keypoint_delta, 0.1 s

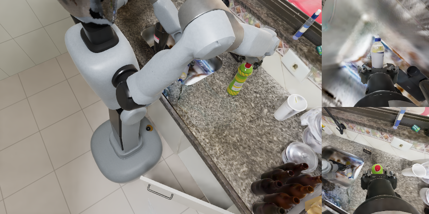R 412 756 606, 28 88 38, 80 1 -60, 55. L 165 1120 873, 14 99 9, -95 11 29, 92. Camera 999, 0 89 45, 100 0 0

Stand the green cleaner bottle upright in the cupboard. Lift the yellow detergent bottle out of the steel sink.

R500500501497501501504500496 L501505501504499499495500501
